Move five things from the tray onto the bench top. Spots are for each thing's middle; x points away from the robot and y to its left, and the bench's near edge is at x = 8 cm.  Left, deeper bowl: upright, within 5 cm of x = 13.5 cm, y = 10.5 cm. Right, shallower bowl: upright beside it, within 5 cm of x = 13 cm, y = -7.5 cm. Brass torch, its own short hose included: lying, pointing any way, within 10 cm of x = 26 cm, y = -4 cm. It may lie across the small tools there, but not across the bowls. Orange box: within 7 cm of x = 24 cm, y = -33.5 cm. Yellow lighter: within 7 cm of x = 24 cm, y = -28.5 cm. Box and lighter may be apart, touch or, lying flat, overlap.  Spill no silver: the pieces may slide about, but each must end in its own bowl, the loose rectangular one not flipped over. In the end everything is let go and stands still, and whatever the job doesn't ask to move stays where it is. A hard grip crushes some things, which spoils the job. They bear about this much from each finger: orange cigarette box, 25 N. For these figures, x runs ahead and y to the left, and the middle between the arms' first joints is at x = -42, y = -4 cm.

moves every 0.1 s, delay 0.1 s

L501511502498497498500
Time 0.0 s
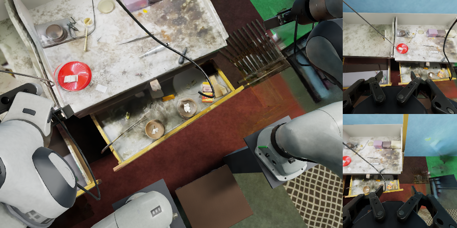C575 R585661371482589542590497543088e635611229 L421657293480588543589498546088e505611166

L502523505496495497500
L504546510492489494500
L504564516489484491500
L504579520487481489500
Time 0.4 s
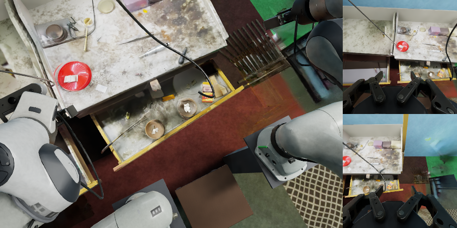C575 R585661371482589542590497543088e635611229 L423664293481590539586497550088e504608169

L503588522485479488500
L502591522485477487500
L502592521486475486500
L502592519488472485500
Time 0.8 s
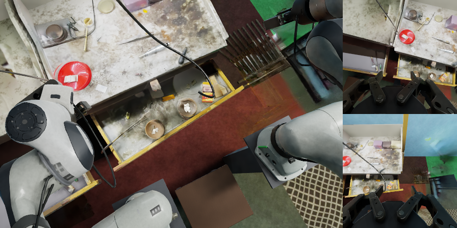C575 R585661371482589542590497543088e635611229 L425689298485596523574496567088e498595185

L503591517490470485500
L503587515492467485500
L503583514494466486500
L503580513496465487500
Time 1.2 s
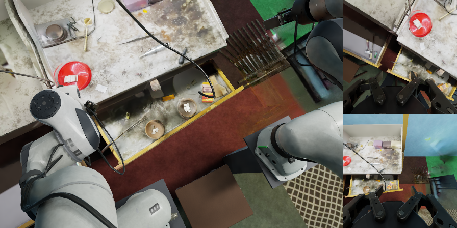C575 R585661371482589542590497543088e635611229 L427716300494599510550495586088e484585211

L503577511497465488500
L504574508498465489500
L504572506499464489500
L505570505500464490460
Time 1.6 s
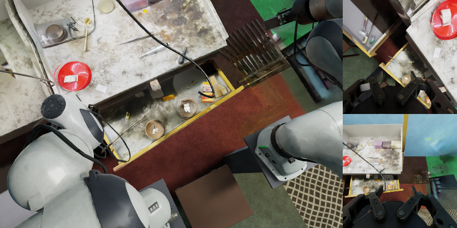C575 R585661371482589542590497543088e635611229 L429738301503600507517493598088e468585234

L504569504500464490460
L505568503500464490460
L505569503500464490464
L504569503501465490480
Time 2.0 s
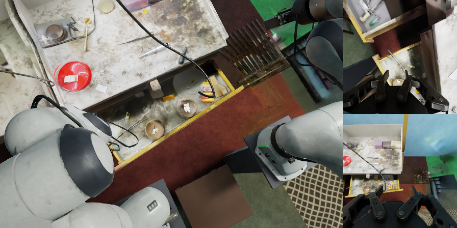C575 R585661371482589542590497543088e635611229 L431758300509599509479493597050e452593251

L504570502501465490487
L504567502501468490500
L504564503501469490500
L504551505502475492500
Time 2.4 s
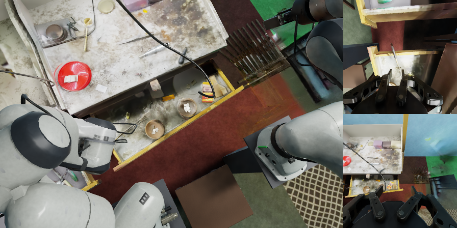C575 R585661371482589542590497543088e635611229 L433776298514598513447497585034e430609259

L504538507502480494500
L504522507501487496500
L503509508501492498500
L502500507501495499500
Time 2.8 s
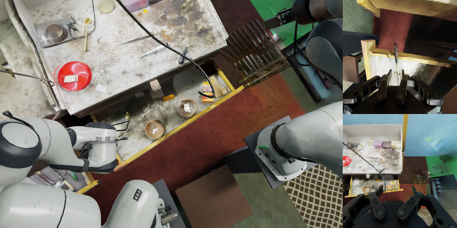C575 R585661371482589542590497543088e635611229 L433788298517597516433500574034e414625257

L501496506500497500500
L501495504
L501496502
L501496502e501498499
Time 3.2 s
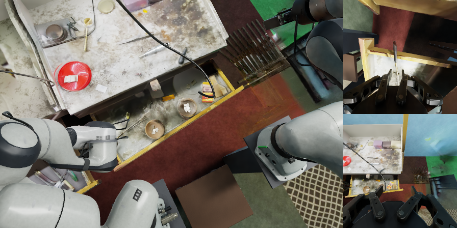C575 R585661371482589542590497543088e635611229 L434789299518597517432500573034e413626257

L501496501
L500497501
L498499500
L497500498
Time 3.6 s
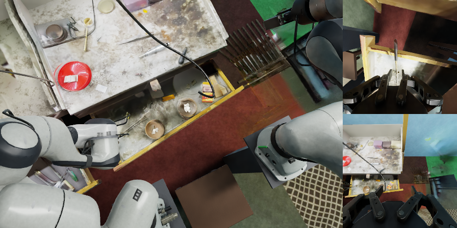C575 R585661371482589542590497543088e635611229 L434788300517597517430500571034e413626258

L498500497
L498500498
L498500498
hold
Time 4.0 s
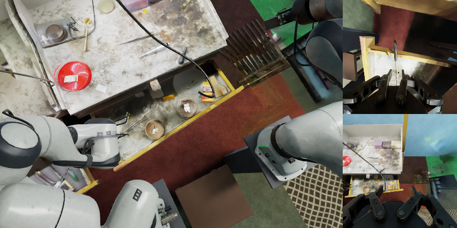C575 R585661371482589542590497543088e635611229 L434788300517597517431500572034e413626258

hold
hold
hold
hold
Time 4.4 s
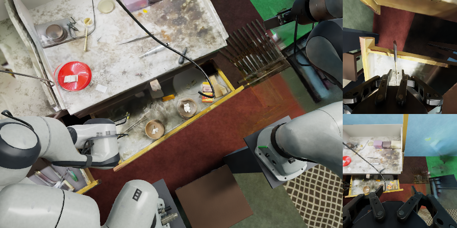C575 R585661371482589542590497543088e635611229 L434788300517597517431500572034e413626257

hold
L503507500500499500500
L505515500500498500500
L507524500500497500500
L510532501501496499500
L512535505501497499500
L511535509502498498500
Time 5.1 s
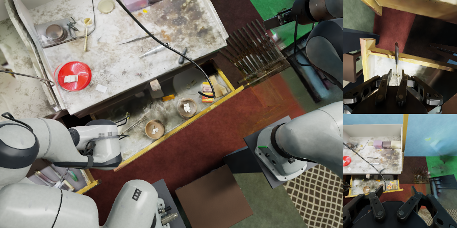C575 R585661371482589542590497543088e635611229 L434791298516598516429500571034e410630257

L509531511502498499500
L507527511
L505519509
L504514506e496517502
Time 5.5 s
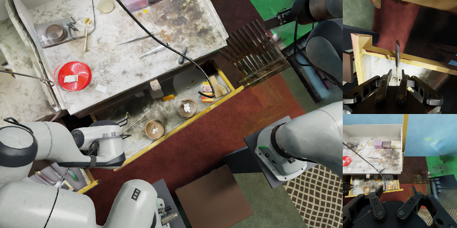C575 R585661371482589542590497543088e635611229 L436798299517597516428501569034e406640257

L503510505e497511502
L503508503
L505506503
L506506504
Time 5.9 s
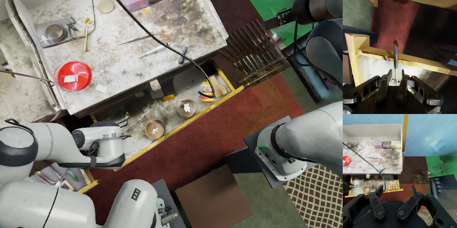C575 R585661371482589542590497543088e635611229 L435800300516597517429500570034e406642257

L506505502
L505505500
L503503500500500500466
L501502500500500500466
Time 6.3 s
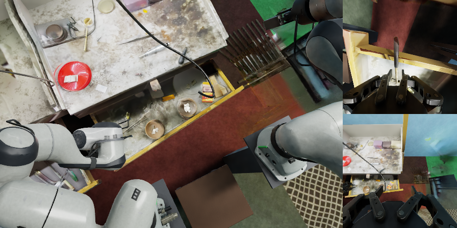C575 R585661371482589542590497543088e635611229 L437801301517597518428500569033e405643257

L499500500500500500467
L498499501500500501484
L498499501500500501492
L498499501500500500492
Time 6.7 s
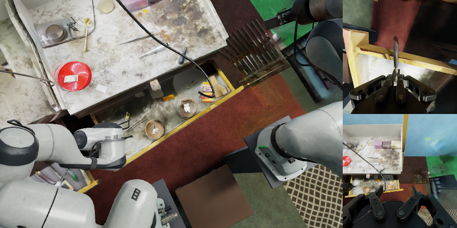C575 R585661371482589542590497543088e635611229 L437801300517597518428500569009e405644257

L498499501500500500492
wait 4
L499492500
L499484500
L499473500
L501462499
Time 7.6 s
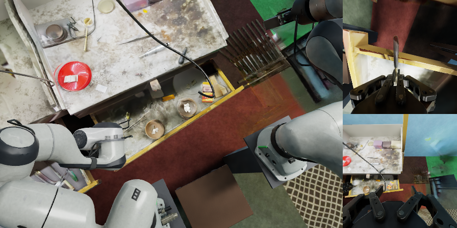C575 R585661371482589542590497543088e635611229 L436801301516597518428499569009e405643258

L504460497
L506461494
L507470492
L508479491
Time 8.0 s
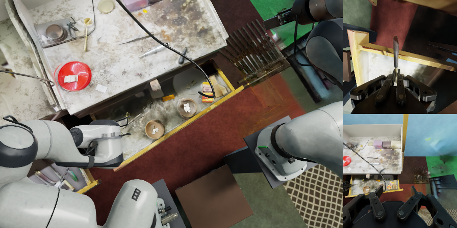C575 R585661371482589542590497543088e635611229 L435794303516597519428498569009e408636257

L508486491
L508490492
L508491493
L507491493
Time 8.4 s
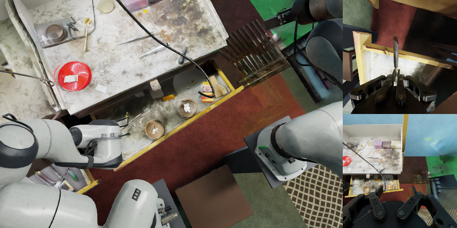C575 R585661371482589542590497543088e635611229 L435792302516597518428498569009e409632257

L506491495
L503492496
L501494498
L499497499
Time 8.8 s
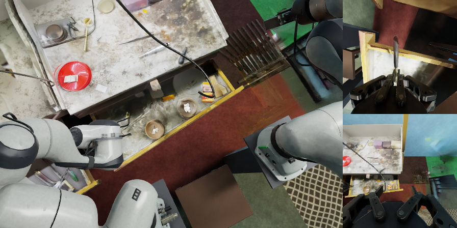C575 R585661371482589542590497543088e635611229 L437790301517597517428500569009e410630257

hold
L499502501
L500503501
L500503501
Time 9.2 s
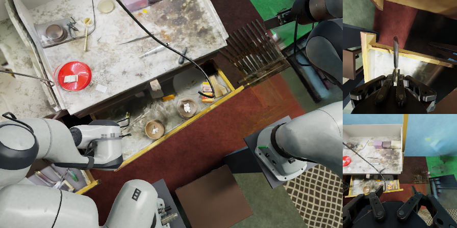C575 R585661371482589542590497543088e635611229 L437789300516597517428500569009e411629257

L500503501
L500503501
L500503501
L501503501
L501503502
L501503502
L501503501
L500503501
L499502501
L498501502
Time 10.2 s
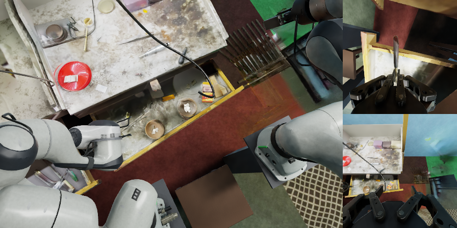C575 R585661371482589542590497543088e635611229 L437789300517597517428500570009e411629257

L498501502
L498500502
hold
hold
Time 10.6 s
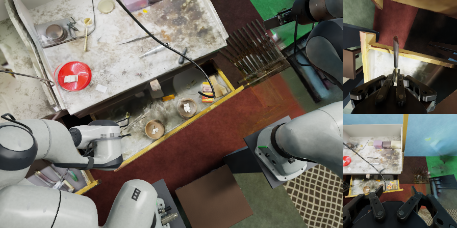C575 R585661371482589542590497543088e635611229 L437789300517597518428500569009e410630256

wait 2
L500489502
L501477503500502500492
L501452507501503500492
L500429508501504499492
L500408508500505500492
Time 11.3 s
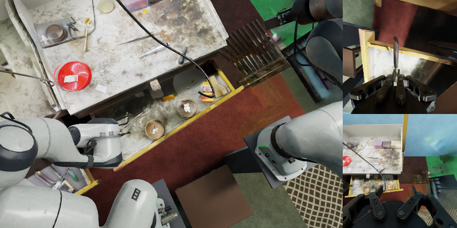C575 R585661371482589542590497543088e635611229 L437786303519596519428500570009e414625256

L501394505499506501492
L503388508499505502492
L506387512499504502492
L510402527499504501492
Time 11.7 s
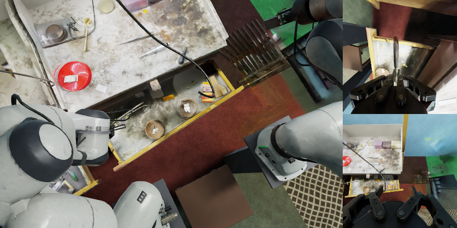C575 R585661371482589542590497543088e635611229 L437761310523595521434500575009e439600253

L511419539499504500492
L513447556499504499492
L515469572500505497492
L517486584501505496492
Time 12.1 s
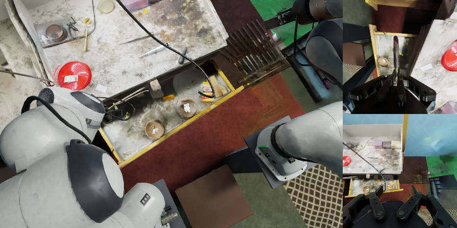C575 R585661371482589542590497543088e635611229 L440738323523595520439498579009e459588244

L517497592501504495492
L517505596500504494492
L516509597500504494492
L515509597500504494492
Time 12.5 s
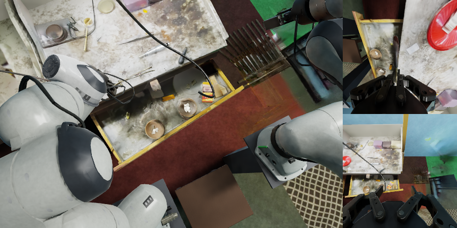C575 R585661371482589542590497543088e635611229 L446735348527594521445497583009e453593253

L513508597500504495492
L513506596499504496492e490549559
L513504596499504496492e497553559
L512508588499504497492
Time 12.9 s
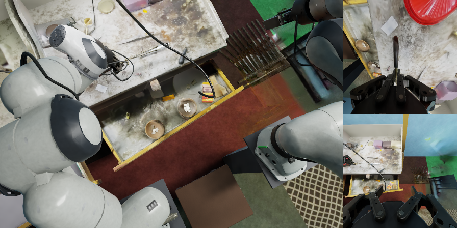C575 R585661371482589542590497543088e635611229 L451737374533592521450498586009e446606268

L511512580499504498492
L506522556
L501530535
L498528518
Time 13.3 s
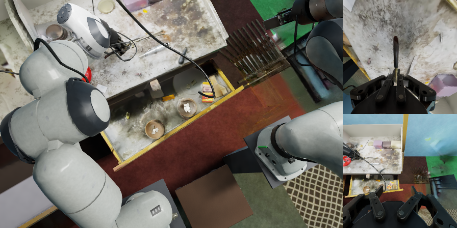C575 R585661371482589542590497543088e635611229 L455742395537590521454498589009e445619281

L498521508497499501492
L498510506498499502492
L499503507499500503492
L499501507499500503492
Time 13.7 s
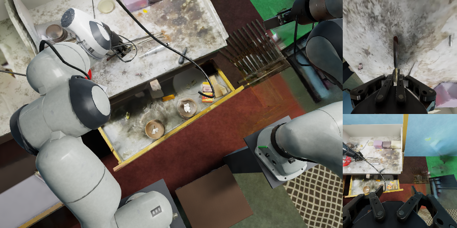C575 R585661371482589542590497543088e635611229 L455750396538590520453500588009e444626285

L500501507499500503492
L500501506499500503492
L500500506499500503492
L499499506499500503520
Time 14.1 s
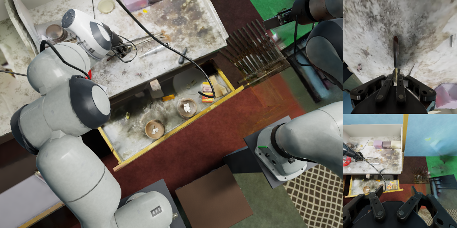C575 R585661371482589542590497543088e635611229 L455751396538590520453500588009e443627286

L499498506499500503520
L499497507499500503520
L500498505499500503509
L501499502
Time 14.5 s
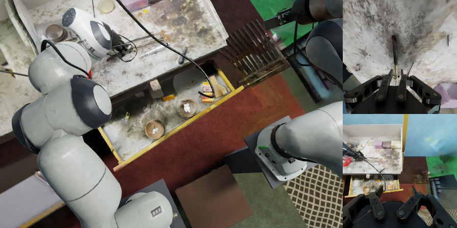C575 R585661371482589542590497543088e635611229 L454751398537591520453499589028e444627286

hold
L500501497
L499501497
L499500497
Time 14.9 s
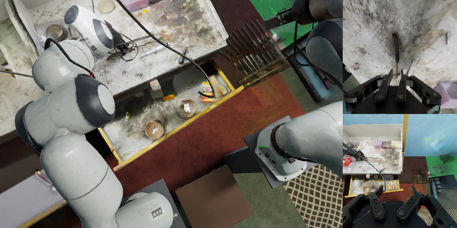C575 R585661371482589542590497543088e635611229 L455751398535591520453499588028e446628287

hold
hold
hold
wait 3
R491505494499499499460 L496489498
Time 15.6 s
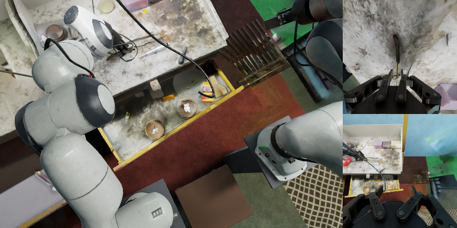C575 R585661371482589542590497543088e635611229 L454751398535592519453500588028e445627287

R482511487499498498460 L492479495
R464522474498497496460 L482461485
R447531463496496495462 L474446473
R436538454496495495477 L465449451500501500540
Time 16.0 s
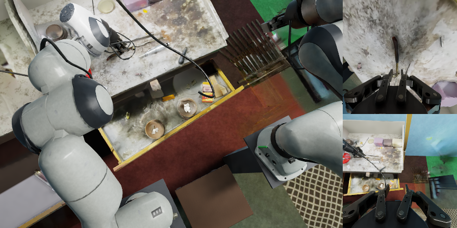C575 R580664368485590540589495546049e635611230 L451746398536591519453500588028e444625284

R431540449496495495486 L461458431500501500540
R431541449496495495500 L461470416500502500540
R431542450495495495500 L463478409500502499540
R430543452495495495500 L466480408501501499532
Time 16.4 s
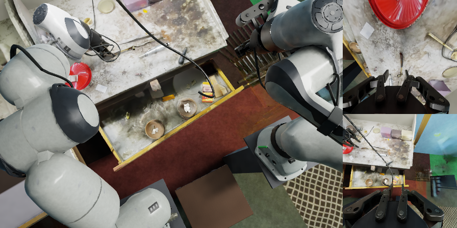C575 R561676353489593536585490551031e638610232 L437734383535592519452500588062e441613273

R428545453494495494500 L467480411501501499519
R427546453493495494500 L468478413502501499506
R425546453492495493500 L467477414
R422544452491495493500 L467477416
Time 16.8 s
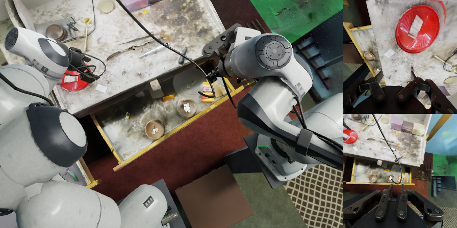C575 R543688339493594534581485557031e636603239 L423730359536592518453502588088e441602259

R420544451490495493500 L467478417
R419546449490495494500 L466478418
R420547450490495494500 L466478419
R423551455491496493500 L465478420
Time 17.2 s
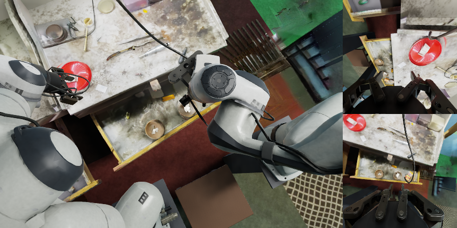C575 R522701324498596529576482563031e621591253 L410725335536592517453502588088e443594247

R426555460492496492500 L466478422503500501500
R433559465492497492500 L467479426503500501500
R445547473491498496500 L481484450503500501500
R448546472489499497500 L482486452503501501500
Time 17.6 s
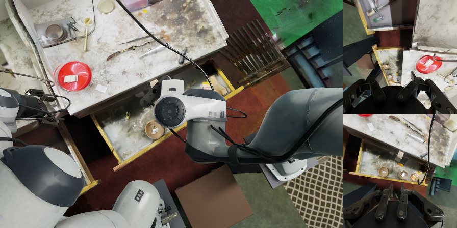C575 R505716314506595530569475567031e600586273 L396719313536591517452502588088e447590239

R459535479490500499500 L492491470503502501500
R460549477493500496500 L490491468502502501500
R459562475495499494500 L487491464502502501500
R460578476497498492500 L488491466502502502500
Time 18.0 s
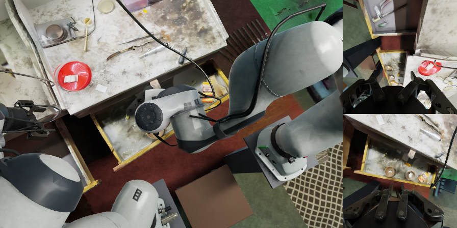C575 R494728309506597525567478571031e584590302 L391717303537591518452502587088e448589235

R461590475498498490500 L489491470502502502500
R466597481500498490500 L495492481502502502500
R468598488502498491500 L501494489502503501500
R470594492504499492500 L504495495502503501500
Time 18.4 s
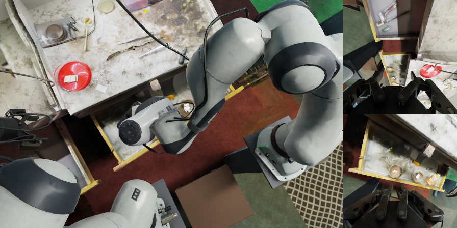C575 R485752302514596523562474574031e562608317 L387716296537591518451502587088e449588234

R470589495504499493500 L504496496502503501500
R472576496505499494500 L503496496502502502500
R474565498505499495500 L503496496502502502500
R479547499504499497500 L503496496502502502500
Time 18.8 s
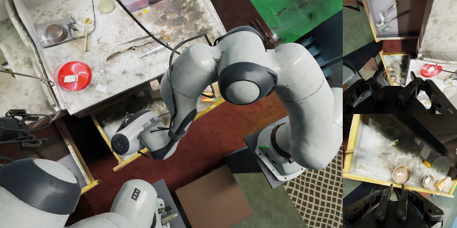C575 R479778299521595525558468575031e545629317 L387715296537591518452502588088e449588233

R482533501504499498500 L503497497
R487517503503499499500 L502499498
R490506504503499499500
R493500504503499500500 L500501502
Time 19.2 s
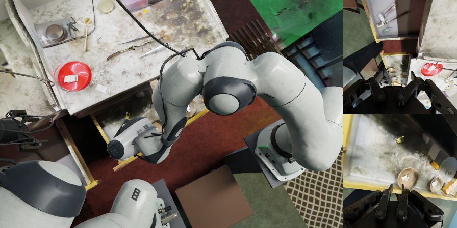C575 R476789298523594526557465574031e539640315 L388714294536591518454500589088e451587232

R495498504502498500500 L499502504
R496499503 L498502504
R497499503502498500500 L499501504
R497499502 L499501504
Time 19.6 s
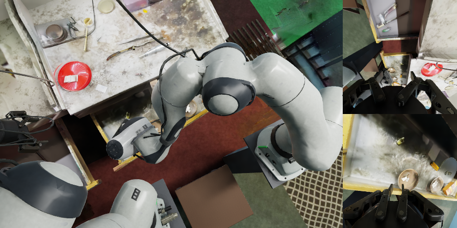C575 R475789299523594527557465574031e539641315 L388714294536592519454500589088e452587232

R498499501 L500501503
L500501503
L500501502
L499502501
